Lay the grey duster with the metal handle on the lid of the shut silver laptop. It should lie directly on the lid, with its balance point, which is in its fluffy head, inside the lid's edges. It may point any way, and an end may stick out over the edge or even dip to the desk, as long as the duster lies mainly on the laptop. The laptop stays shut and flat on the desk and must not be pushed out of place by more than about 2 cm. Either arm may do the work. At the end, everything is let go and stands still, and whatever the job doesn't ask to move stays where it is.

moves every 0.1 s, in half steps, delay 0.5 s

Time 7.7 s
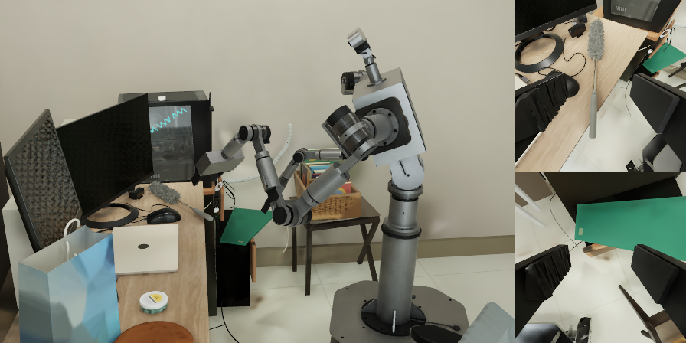C520 R513768854452587513523498597072e619692833 L452679710450570550576508565072e522677639 E500536

L438530554
L455520540
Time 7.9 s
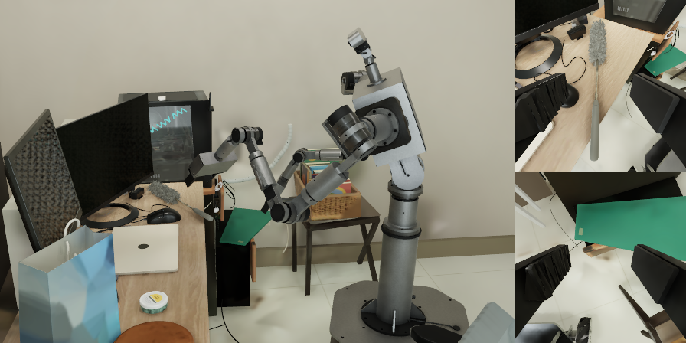C520 R513768854452587513523498597072e619692833 L444683717450570550576508565072e520675642 E500536

L469514529
L484508513
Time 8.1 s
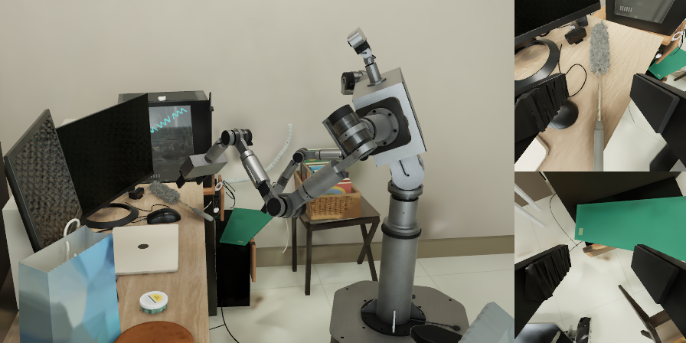C520 R513768854452587513523498597072e619692833 L437686722450570550576509564072e518673645 E500536

L496502503
hold
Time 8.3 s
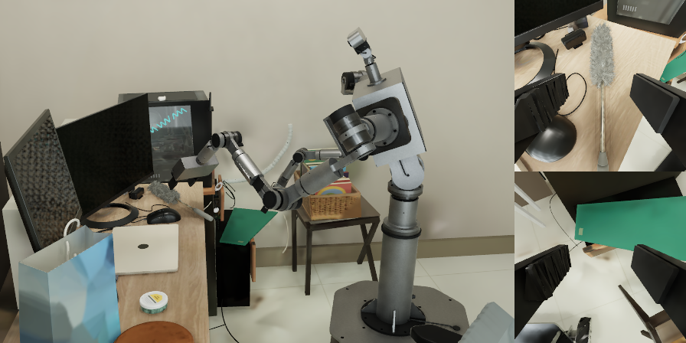C520 R513768854452587513523498597072e619692833 L428691730450570550576509564072e515669651 E500536

hold
hold
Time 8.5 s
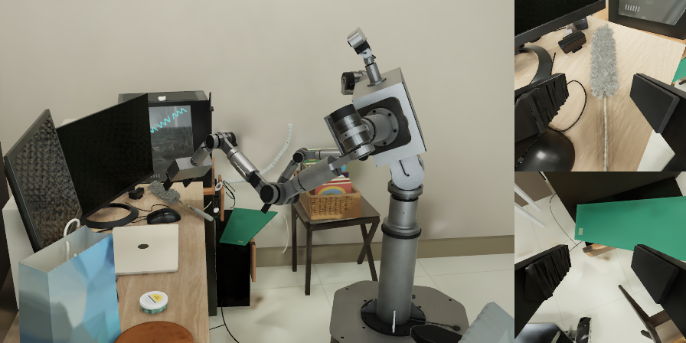C520 R513768854452587513523498597072e619692833 L424692734450571550576509564072e513666653 E500536

L494518511
L488536523500502498500
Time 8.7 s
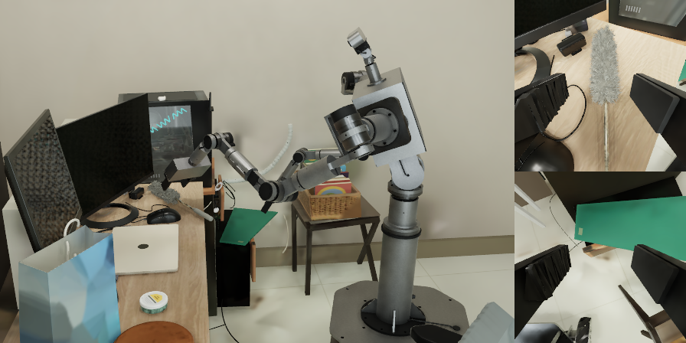C520 R513768854452587513523498597072e619692833 L424692734450570550576509564072e513665654 E500536

L490538522
L490532519
L493528514500500500494
L494526509500500500494
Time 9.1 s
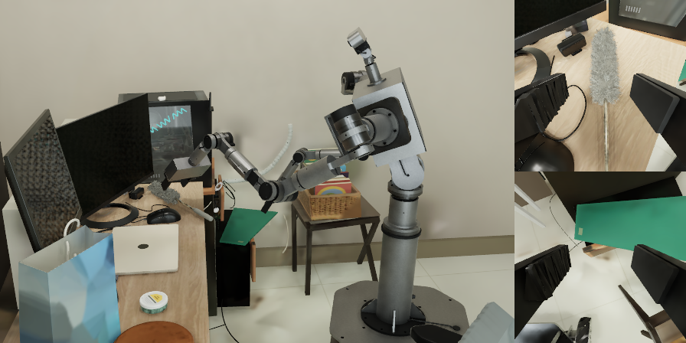C520 R513768854452587513523498597072e619692833 L424693735450570550576509564072e513665655 E500536

L497520505500500500490
L498516502500500500491
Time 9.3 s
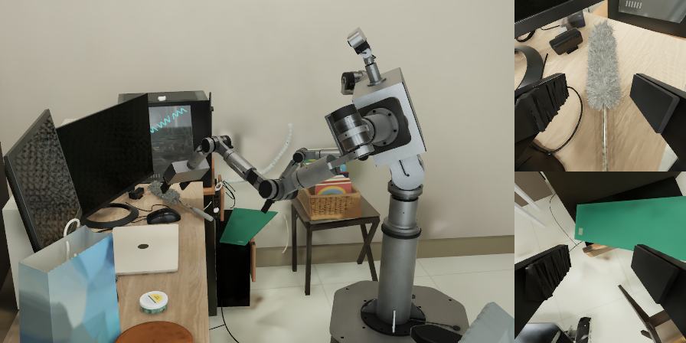C520 R513768854452587513523498597072e619692833 L422698738451571550577508563072e512664657 E500536

L500510500500500500460
L500504500500500500460
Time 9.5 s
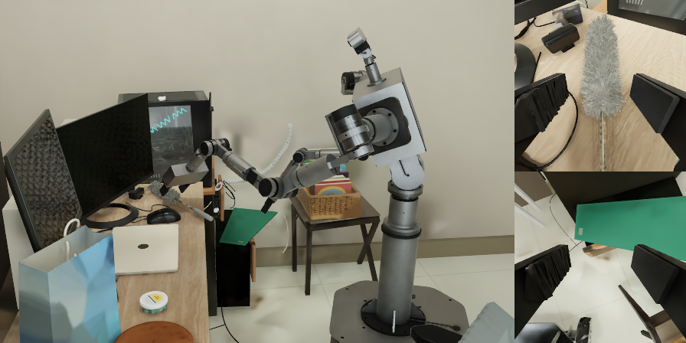C520 R513768854452587513523498597072e619692833 L421701739451571550577508563070e512664658 E500536

L500500500500500500468
L500500500500500500471
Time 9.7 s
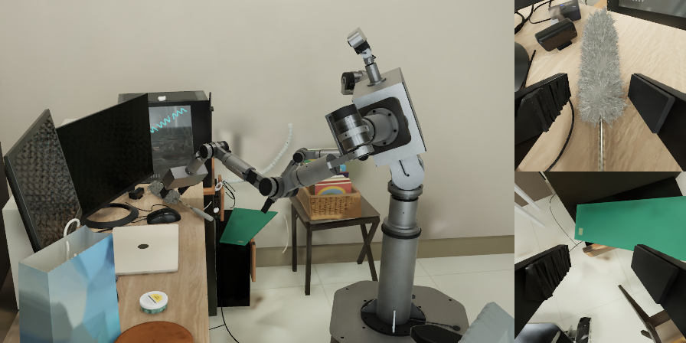C520 R513768854452587513523498597072e619692833 L421703740451571551577508563065e513663658 E500536

L500502500500500500471
L500502500500500500471
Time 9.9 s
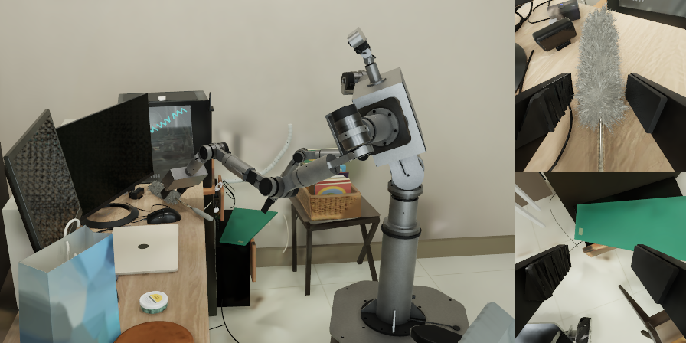C520 R513768854452587513523498597072e619692833 L420704740451570551577508563047e513663659 E500536

L504484499
L507468496
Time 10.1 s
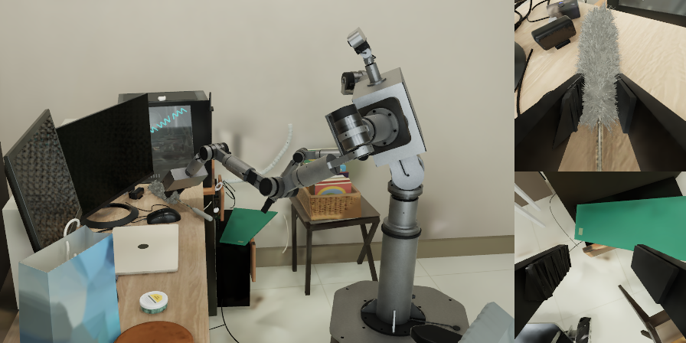C520 R513768854452587513523498597072e619692833 L420704740451571551577508563030e513664659 E500536

L510454490
L512446481
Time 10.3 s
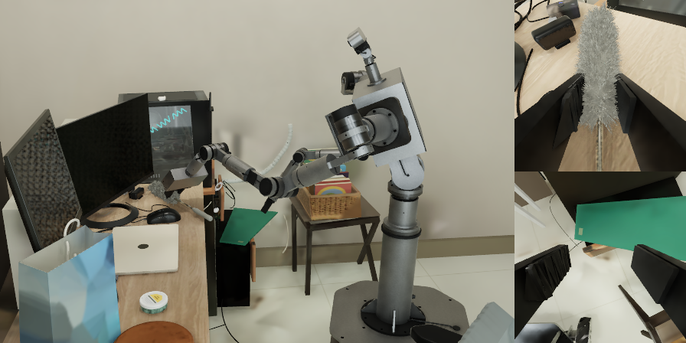C520 R513768854452587513523498597072e619692833 L421704740451571551577508563030e513664659 E500536

L513448473
L513452467
L506474480
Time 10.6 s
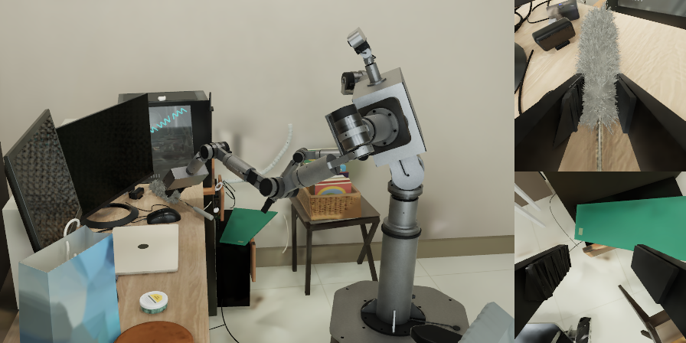C520 R513768854452587513523498597072e619692833 L422702740451571551577508563030e513664658 E500536

L499496496
hold
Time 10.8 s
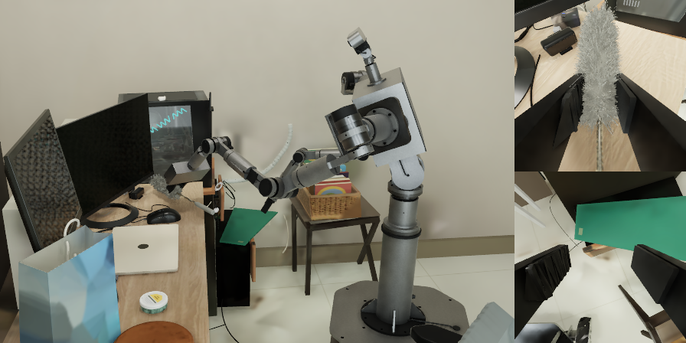C520 R513768854452587513523498597072e619692833 L423695739451570551577509563030e512664657 E500536

hold
hold
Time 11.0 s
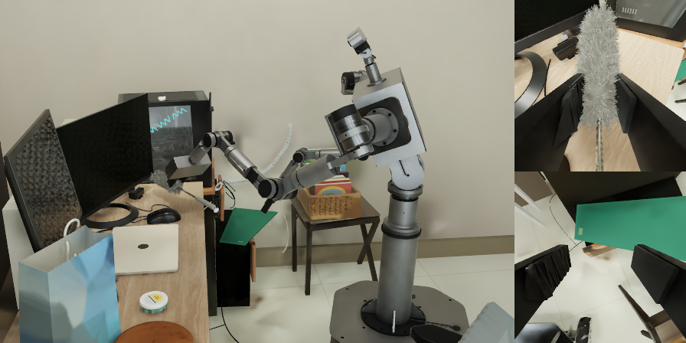C520 R513768854452587513523498597072e619692833 L425689735451571551577509563030e512664655 E500536

L495500475500502500490
L492500451
